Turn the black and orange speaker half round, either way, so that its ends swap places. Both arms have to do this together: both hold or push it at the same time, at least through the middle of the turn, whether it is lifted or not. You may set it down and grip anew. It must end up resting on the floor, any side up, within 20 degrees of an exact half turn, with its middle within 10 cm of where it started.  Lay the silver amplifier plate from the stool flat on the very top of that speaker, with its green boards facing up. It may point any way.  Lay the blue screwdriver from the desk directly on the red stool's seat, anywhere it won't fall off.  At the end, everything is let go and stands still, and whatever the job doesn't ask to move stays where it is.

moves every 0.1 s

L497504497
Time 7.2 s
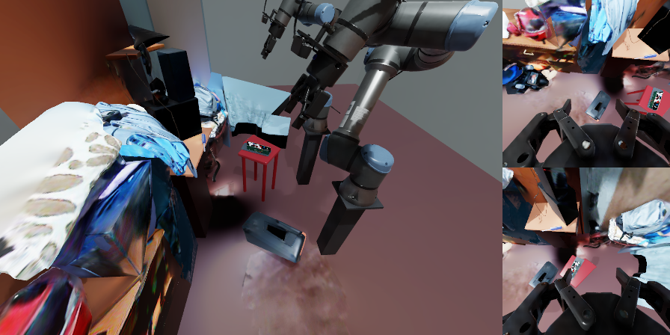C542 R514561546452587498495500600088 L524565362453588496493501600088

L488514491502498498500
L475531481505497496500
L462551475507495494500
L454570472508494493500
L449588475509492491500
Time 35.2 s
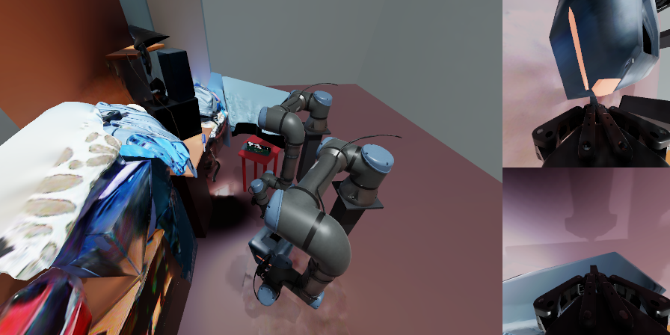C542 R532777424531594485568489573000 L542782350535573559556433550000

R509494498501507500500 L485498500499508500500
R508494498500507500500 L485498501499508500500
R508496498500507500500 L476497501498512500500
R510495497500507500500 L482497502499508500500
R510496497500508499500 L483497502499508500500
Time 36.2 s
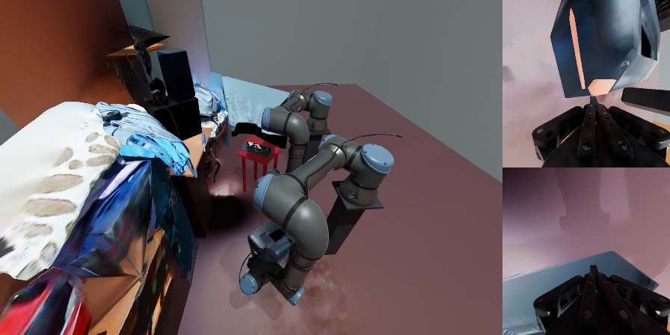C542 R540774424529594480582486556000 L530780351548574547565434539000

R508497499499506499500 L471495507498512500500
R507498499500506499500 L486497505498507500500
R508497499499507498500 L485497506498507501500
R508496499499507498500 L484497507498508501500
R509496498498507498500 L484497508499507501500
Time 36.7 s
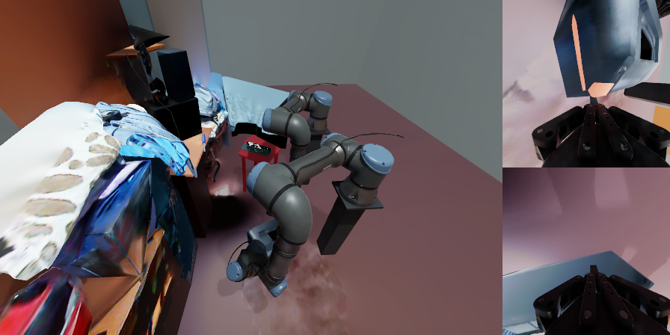C542 R543774425529593477587485548000 L523779353553576538569435532000

R507498498499506498500 L487498507499506500500
R507499498498506498500 L487498508499506501500
R507498498498506498500 L487497508499507501500
R508496499497506498500 L485497511499508501500
R507495498498507498500 L485497510499507501500
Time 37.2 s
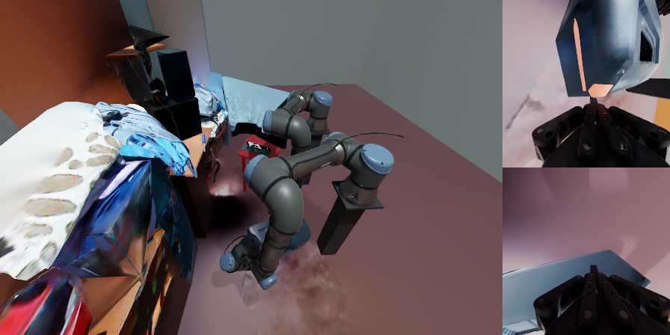C542 R547773425529591472591483538000 L517777356556577530573437525000

R506496498498506498500 L487497509500506501500
R506498498498506498500 L487497509500506501500
R506498498497505498500 L487497511499506501500
R507497499497506498500 L486497512499507501500
R507496499497507498500 L487497513499507501500
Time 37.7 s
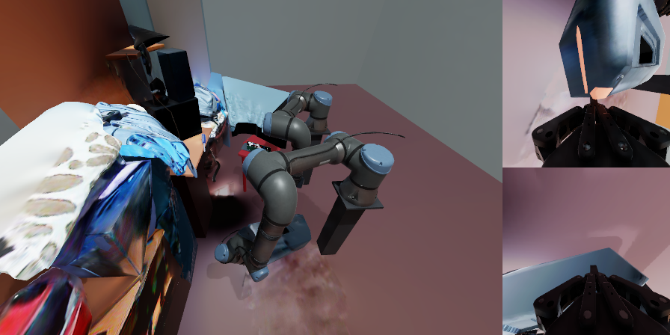C542 R549772425529589466594481530000 L511776360558578523576438519000

R506497498497506498500 L489497511500506501500
R506498498497506498500 L490497511499506501500
R506498498497505498500 L490497512500506501500
R506497498496506498500 L489497514499507501500
R507497498496506498500 L489497514500506501500
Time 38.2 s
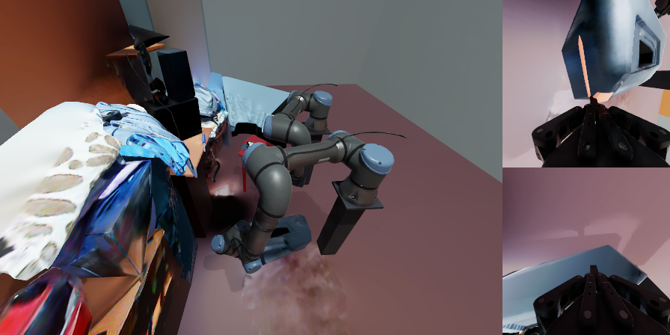C542 R552772425528587459595479522000 L506775365558580516579440512000

R506497498496506499500 L490498512500506501500
R505497498497506499500 L491498513500506501500
R505497499496505499500 L491497514499506501500
R506497499496506498500 L490497515499506501500
R507498499496506498500 L490497513499506502500
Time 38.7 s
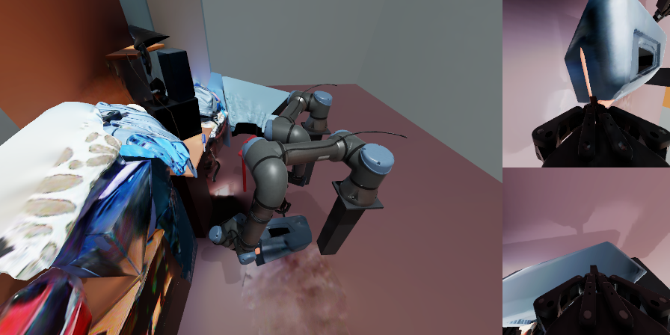C542 R554771425526584452597478514000 L502774370558581510581441505000

R506499499497506498500 L491498511500506502500
R505499499496505499500 L492498512500506502500
R505498500496505499500 L493498512500506501500
R506497500495506499500 L492497514499506501500
R506497500496506499500 L491497514499506502500
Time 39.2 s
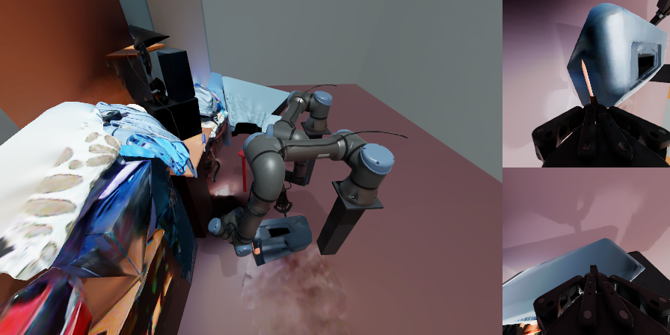C542 R556770425523580445597477506000 L499773376557582504582443498000

R505498500496505499500 L491497512500505502500
R505498500496505499500 L492497512500505502500
R505498500496506499500 L493497512500506502500
R506499499496506499500 L492497515500507502500
R505499499495506499500 L493497515500507502500
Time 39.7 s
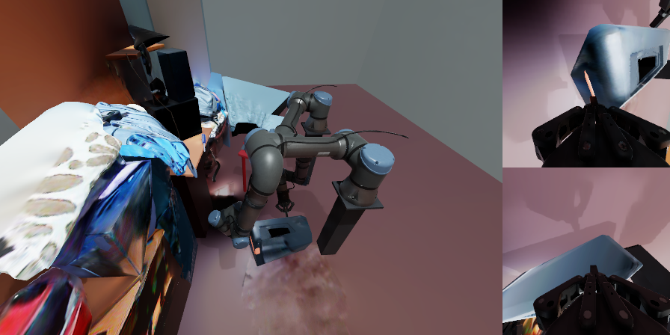C542 R559770425519577438597475499000 L496772382555584499583445491000

R505499499496505499500 L494497513500505501500
R504498500496505499500 L494497512500505501500
R504498500496505500500 L495498511500504501500
R504498500495505500500 L495498512500505502500
R504500499496505500500 L496498511500504502500
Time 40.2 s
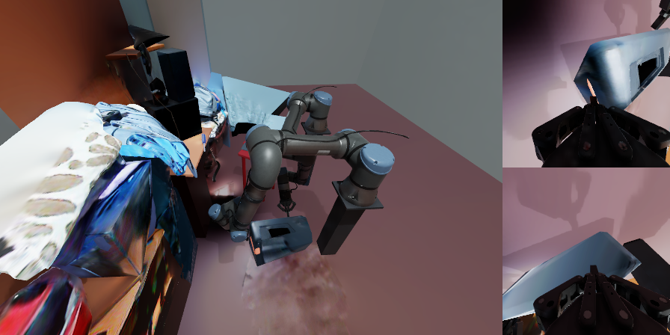C542 R560769425514572432596474493000 L494771387553585495583447485000

R503500499497504499500 L497497511500504501500
R504499499497503499500 L496498510500504501500
R503498500498502500500 L497498507500503501500
R503498500498502500500 L497499506500503501500
R502499500498503500500 L498499506500502501500
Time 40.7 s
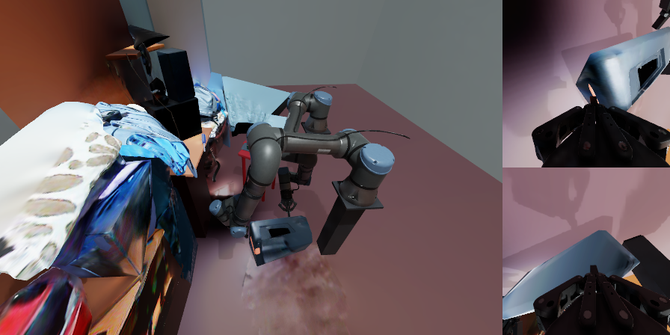C542 R562769425512570429596474490000 L493771391552585493583448481000

R502499500497503500500 L498499507501503501500
R501500499498502500500 L498499506
R501500499498502500500 L499499506501502501500
R501501498 L499499505
R502500499498502500500 L498499505500502501500
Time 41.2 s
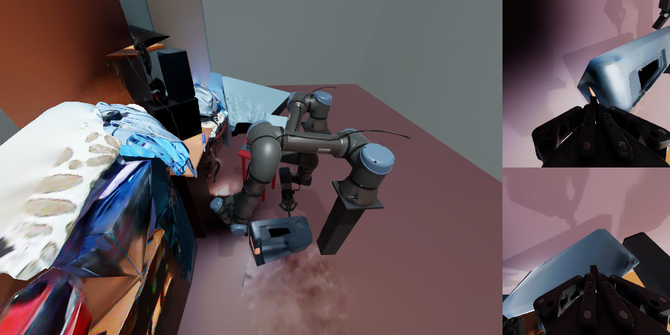C542 R562769425509567427595473487000 L493770393550586492583449478000

R502499499 L498499504
R501498499498501500500 L498499504
R501499499 L498499503500501500500
R501499499499501500500 L498499503
R501499499499501500500 L499499503500502500500
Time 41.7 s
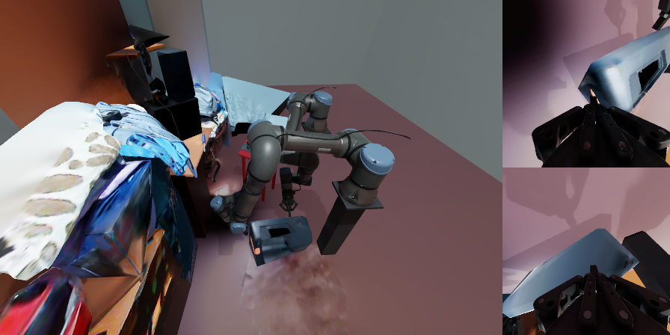C542 R563769425508566426595472486000 L492770395550586491583449476000

L499499503
R501499499499501501500 L499499503
R501499499499501500500 L499500503
R502499499499502500500 L499500503500501501500
R501498500 L498499503
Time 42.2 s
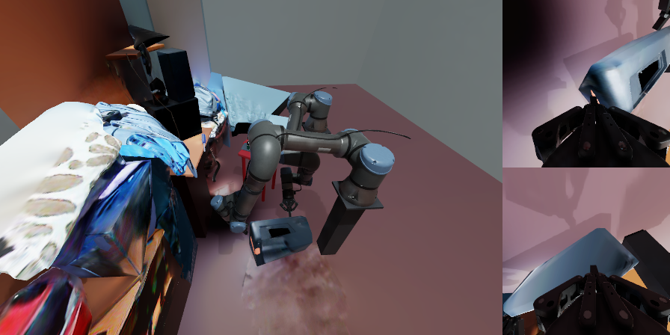C542 R563769425507565425595472484000 L492770396549586490583450475000

R501498500498501500500 L499499503
L498499503500501500500
R500500499 L499499503
L499499502
hold
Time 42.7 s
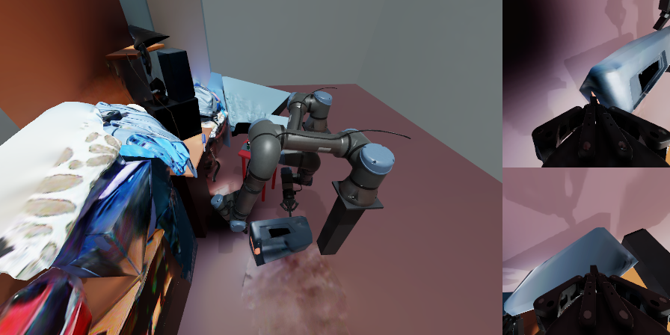C542 R564769425506564424595472484000 L492770397549586490583450474000

hold
R500500499
R500500500
hold
R500499501
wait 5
R500501502500499501500 L501500494500499500500
R500502504500498502500 L502500488501498500500
R500503506500497503500 L503500483501497500500
R499503507500497503500 L503500483502497500500
R499503507500497503500 L503500484501497500500
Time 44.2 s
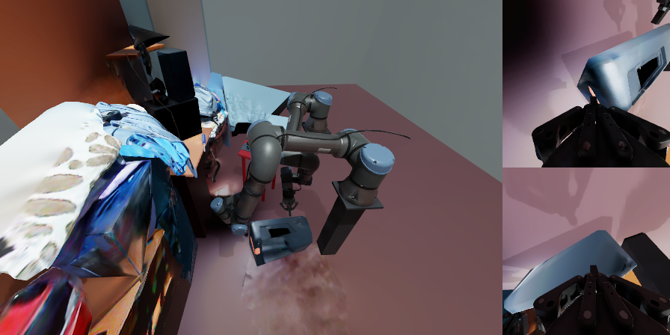C542 R563770427507564424596475487000 L493770392550586493583450476000

R499503506500498503500 L503500483502497499500
R500502504 L502500488
R500502503501498501500 L503500487501498499500
R500503502501497501500 L503501487501497500500
R500504503502497501500 L504501483501496500500
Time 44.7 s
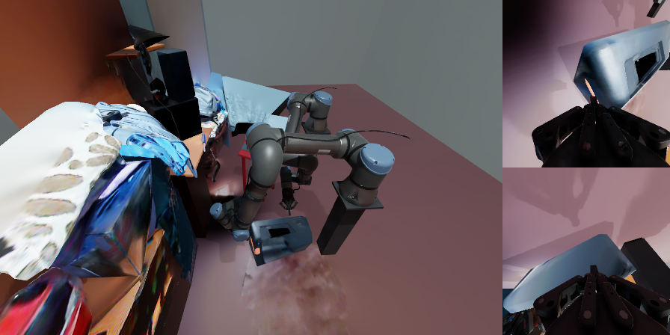C542 R563771429508565425597478491000 L495770386551586496584450478000

R499504502501497501500 L503500484502497500500
R500504503501497500500 L504500484501497500500
R499503501501497500500 L504500483502497500500
R500502500 L503500489
R499503500501498500500 L503500489501498500500
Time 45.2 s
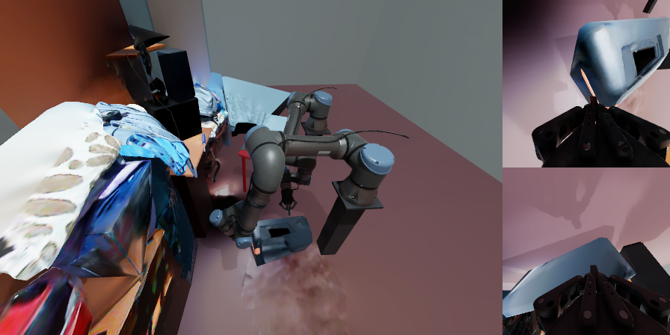C542 R563772430510567426597478494000 L496770379551586500584450480000

R500503500 L504501489501498499500
R500504500501497500500 L505502484501497499500
R500504500501497500500 L506502484501497499500
R500505500502497500500 L507503484501497500500
R499504499501498501500 L508503485502497500500
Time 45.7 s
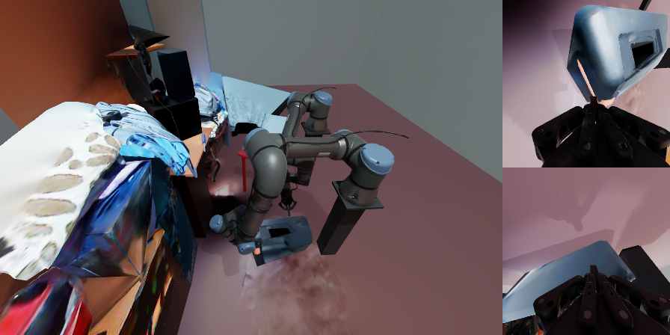C542 R563774430513568428598478498000 L498770373551586503585450483000

R500504499501497501500 L508503486502497500500
R500505499501497501500 L509504487501497500500
R500506499502497500500 L510504487501497500500
R500505498502497501500 L510505486501497500500
R500505498501497501500 L511505486502497499500
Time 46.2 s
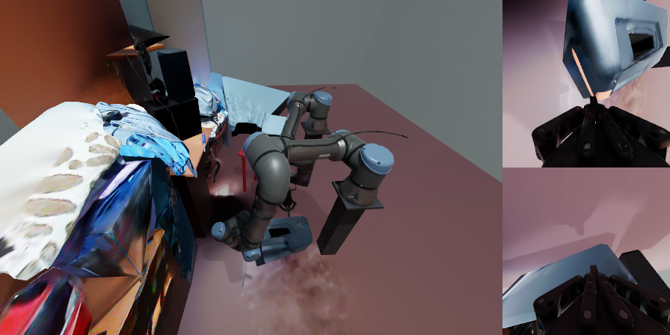C542 R564777430516570430598480502000 L501771367551586507586450486000

R500503498 L509504490501497499500
R499504498501498501500 L511505492501497500500
R500506500502497501500 L513506493501496500500
R500507499502496501500 L514508491501495501500
R500506497501496501500 L515508492501495500500
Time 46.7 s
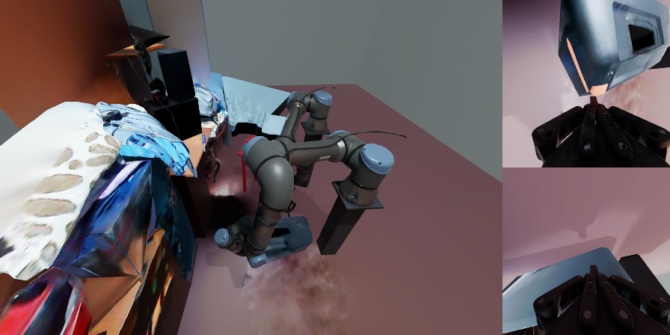C542 R564779430518572432598481506000 L506773362550586511586451490000

R500505497501497501500 L514507493501496501500
R500505497501497501500 L514508495501496501500
R500504498501497501500 L515509497500495501500
R499504497501497501500 L515510498500495501500
R499504498501497501500 L515508499500495500500
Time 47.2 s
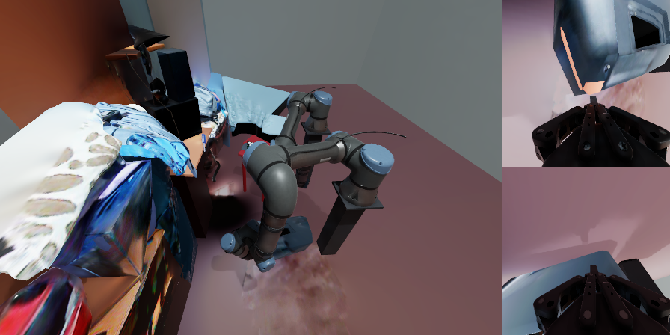C542 R564782430520573435598482510000 L511776360548587515588452495000

R499504497 L513508499501496500500
R500504498501498500500 L512507499501496500500
R500502498 L509506499
R500503499501498500500 L508505501500497501500
R499501498 L508506502
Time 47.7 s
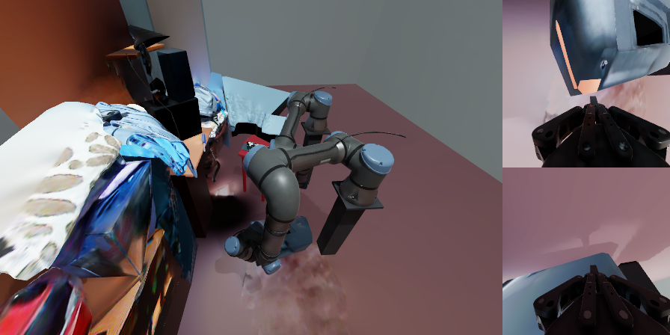C542 R564783430521574436598482512000 L515778360546587517588453499000

R499502497 L509506502500497500500
R500501498500499500500 L508506501
R500502498 L508505502501497500500
R500502499501498501500 L507505502
R499502498 L507504502
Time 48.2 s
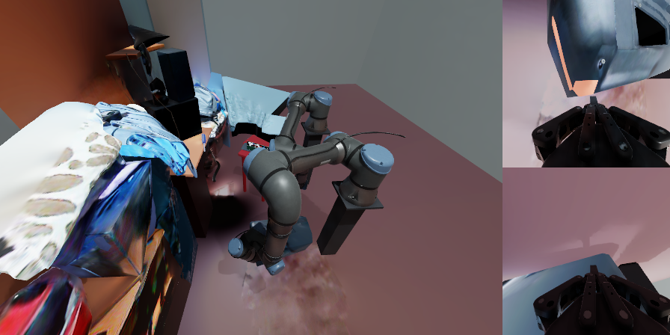C542 R564784429522574437598483514000 L518779360545587519589454502000

R500502499 L506504501500499500500
L506504501
R500501499 L506504501500498500500
R500502500500499500500 L505504501
R500502500 L505503501
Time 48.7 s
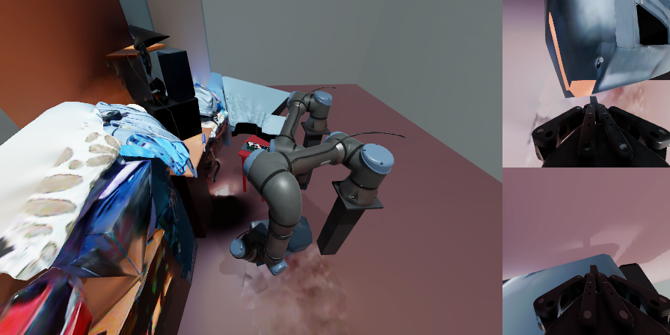C542 R564784429522575437598483515000 L519780361545587520589454503000

L504503501500499500500
R500501500 L504503501
R500502499 L505504501500498500500
R500502499501499500500 L505504502
L505503502
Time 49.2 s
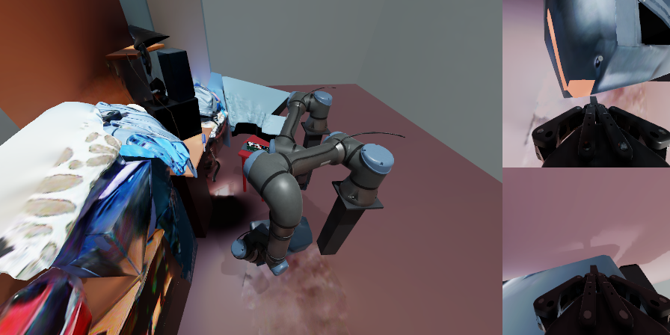C542 R564785429523575438597483515000 L520781361544588520589454505000

L504503501501499500500
R500499499 L505503501
R500500499 L505503501
R500500499500499500500 L504503502500499500500
L503503501
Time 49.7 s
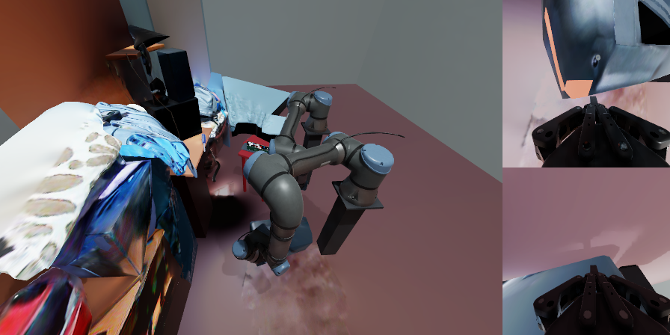C542 R564786429523575438597483516000 L521781361544588521589454505000

L503503501
L503502501
L502502501
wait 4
R499499496 L500499500
R499499491 L501498501
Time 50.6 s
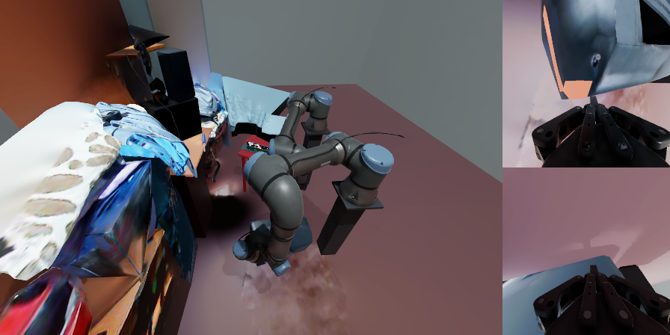C542 R564785428524575439597483517000 L522782361544587521589454506000

R499499488 L501498501501500501500
R500500488 L500497501
R500500491 L498497500
R500500492 L498496500
R501500495 L496496502
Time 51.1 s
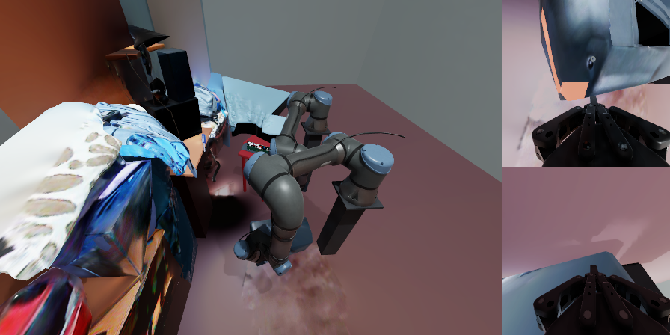C542 R564785424524575439597483517000 L522781362543587522589455506000

R503499496500501500500 L495496503499502500500
R505498497501504499500 L492496507498505500500
R507496497501506499500 L490496509498507500500
R508495497500507499500 L488495513498508500500
R509494497499506499500 L488495513499509500500
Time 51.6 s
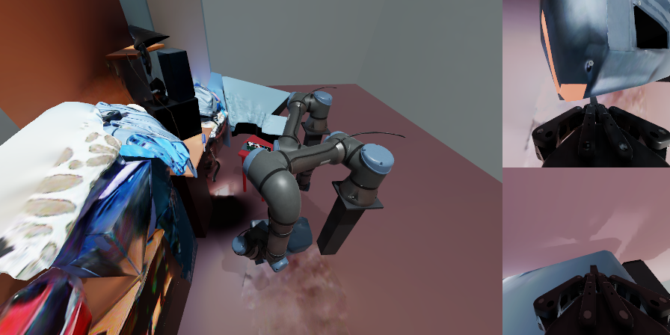C542 R566784423520576438598482509000 L520780365545588517589454501000

R509494497499507498500 L483494517498512500500
R506497499500505498500 L492496509499506500500
R506497498499505499500 L492497510498505500500
R506496497499505499500 L492497511498506499500
R509495496499507498500 L489496515498509499500
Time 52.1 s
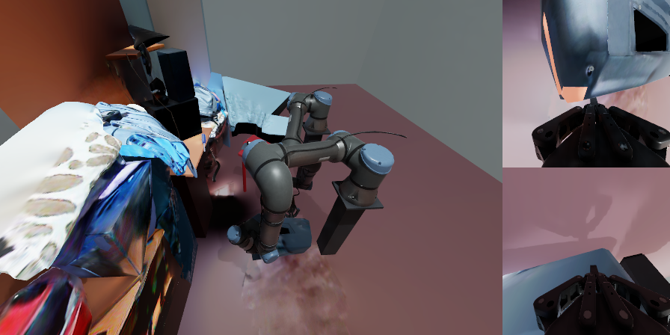C542 R569782422516575435598480500000 L516779369547588509588454492000

R506496497499505498500 L492496510499506499500
R506496496499504498500 L490495513499508499500
R506496497499505498500 L486493520498512498500
R508495496499507498500 L491495515499509499500
R506496497499505499500 L494497511499506499500
